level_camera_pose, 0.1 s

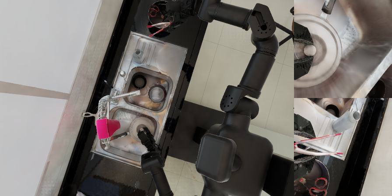R 102 1115 491, -54 84 -5, -9 0 100, 38. L -37 1422 -163, -32 85 42, 79 0 61, 27. Camera 1532, 0 100 5, 100 0 0
R526779373446584495491500600038 L491855209468585542579500561027

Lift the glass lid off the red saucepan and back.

R532781387455589509512496599038 L491855209468585542579500562000
